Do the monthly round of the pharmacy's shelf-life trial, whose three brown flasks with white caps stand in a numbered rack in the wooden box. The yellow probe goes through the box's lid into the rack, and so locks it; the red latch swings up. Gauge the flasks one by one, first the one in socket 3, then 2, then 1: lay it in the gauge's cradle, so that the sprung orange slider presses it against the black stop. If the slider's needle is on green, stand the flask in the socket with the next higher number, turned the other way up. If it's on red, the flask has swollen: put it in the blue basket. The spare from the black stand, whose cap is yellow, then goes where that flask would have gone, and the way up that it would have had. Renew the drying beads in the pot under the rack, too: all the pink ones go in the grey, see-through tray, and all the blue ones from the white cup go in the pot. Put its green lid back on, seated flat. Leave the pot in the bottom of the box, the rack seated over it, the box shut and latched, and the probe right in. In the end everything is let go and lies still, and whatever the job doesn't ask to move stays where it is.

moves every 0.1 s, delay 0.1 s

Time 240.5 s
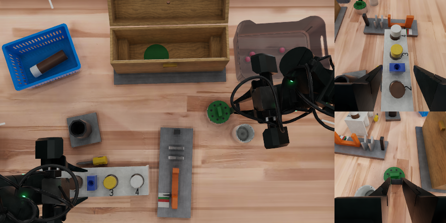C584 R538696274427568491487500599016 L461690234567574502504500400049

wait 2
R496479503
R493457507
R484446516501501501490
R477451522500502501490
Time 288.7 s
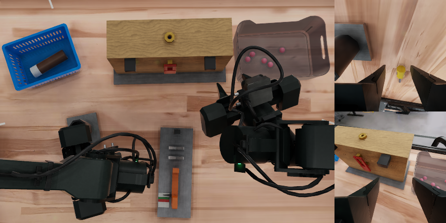C584 R533678286467563571593510534050 L450708239467595499524507403038

L486500494502497500500
L489500495
L492500496501498499500
L494500497
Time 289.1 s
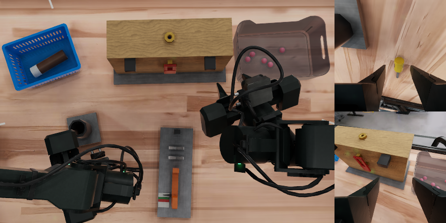C584 R533678286467563571593510534050 L446708237468595500526509404038

L494500498
L495500498501499500500
L495500498
L495500497
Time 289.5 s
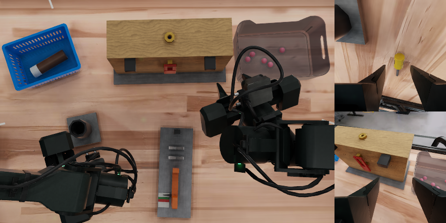C584 R533678286467563571593510534050 L444708236468595501528510405038

L495501498501499500500
L497500499
hold
hold
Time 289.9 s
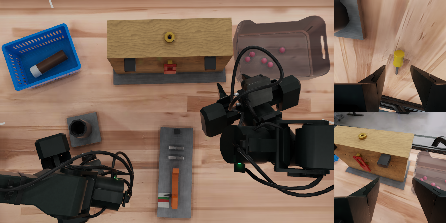C584 R533678286467563571593510534050 L442708236468595501529511405038

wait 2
L500506500
L501510500
L500511501
L501509501500501500500
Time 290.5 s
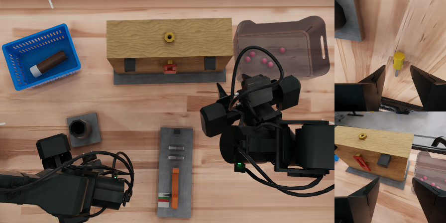C584 R533678286467563571593510534050 L443710236469595501529511405038

L499507501
L499505500
L500505500
L500506500
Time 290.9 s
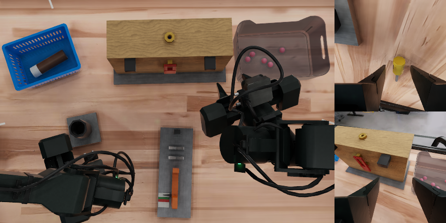C584 R533678286467563571593510534050 L443713236468595501528511405038

L500505500
L500505501
L500503500500500500462
L500501500500500500462
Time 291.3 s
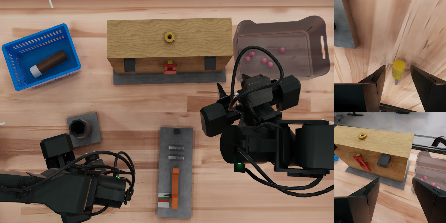C584 R533678286467563571593510534050 L443715236469595501528511405025

L500500500500500500475
L500500500500500500483
L500500500500500500483
L500500500500500500483
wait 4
L500488500
L499475500
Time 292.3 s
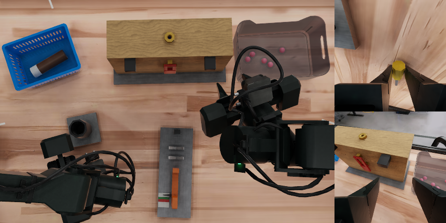C584 R533678286467563571593510534050 L443713236468595501528511405018

L514465512501501491490
L528463524502502484490
L536462531503503480490
L534462532503503480490
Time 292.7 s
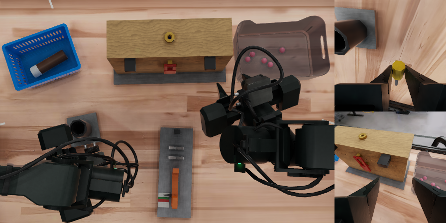C584 R533678286467563571593510534050 L451699244485599504528508404018

L533463534503503479490
L533463536504502479490
L533464537504502480490
L532465538503502480490
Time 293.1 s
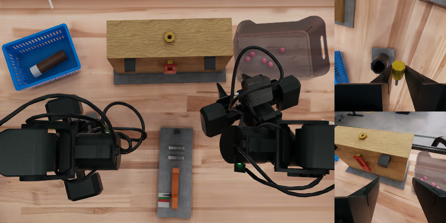C584 R533678286467563571593510534050 L464685257513599509527505404018

L531467539503503480490
L531468539503503480490
L527474534503503482490
L523479529503502485490
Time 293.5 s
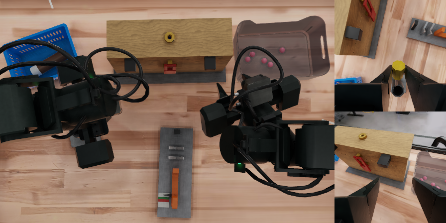C584 R533678286467563571593510534050 L476674273539591512524502403018

L521482526502502487490
L520482527502502486490
L521483528502502486490
L520484527503502487490
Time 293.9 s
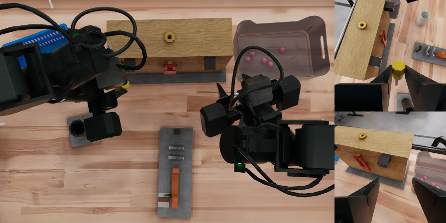C584 R533678286467563571593510534050 L484667284556582513522501402018

L520485526503502486490
L521487527502502485490
L520488524502502487490
L519490523502501487490
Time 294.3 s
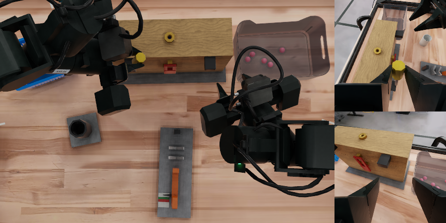C584 R533678286467563571593510534050 L492662294571569514520499402018

L519492521502502487490
L517494519502502488490
L511495512502501493490
L510498509501501494490
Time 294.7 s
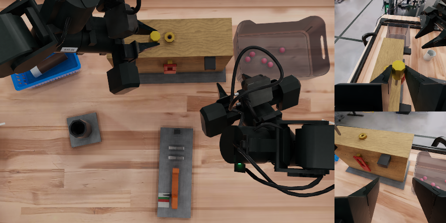C584 R533678286467563571593510534050 L499660302581557515518500402018

L510499508501501493490
L509499509501501493490
L507499507501500495490
L506499505500500496490
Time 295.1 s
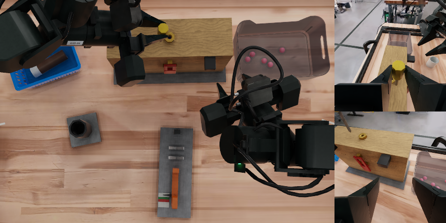C584 R533678286467563571593510534050 L502659305585550514517500401018

L505501504
L504499504500501497490
L504499503501501497490
L504499504501500497490
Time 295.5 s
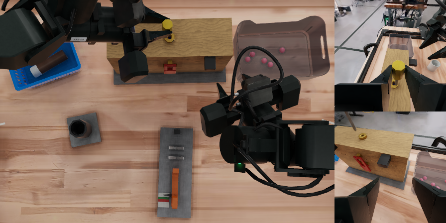C584 R533678286467563571593510534050 L504659306588546514516500401018

L504500504501500497490
L502500502
hold
hold
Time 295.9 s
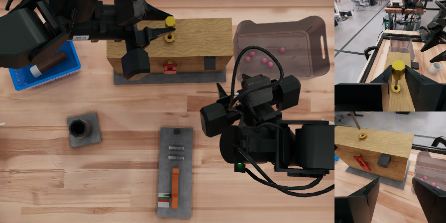C584 R533678286467563571593510534050 L505659307589544514516500401018

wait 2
L500504500
L500509500
L500512499
L500514500
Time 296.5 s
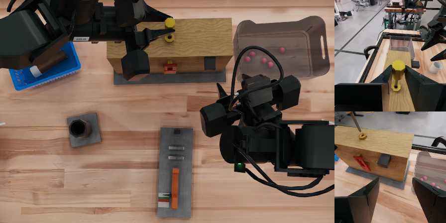C584 R533678286467563571593510534050 L505662307589544514516500401018

L500516500
L500517500
L500511500
L500509500
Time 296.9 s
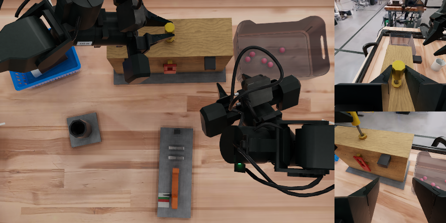C584 R533678286467563571593510534050 L504668307589544514516500401018

L500509500
L500510500
L500508500
L500505500
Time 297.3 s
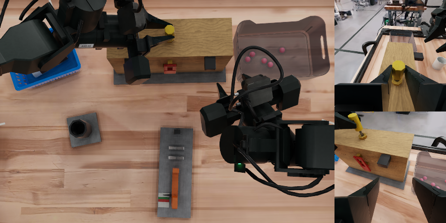C584 R533678286467563571593510534050 L504671307589544514516500401018

L500504500
L501504500
L500506500
L500506500
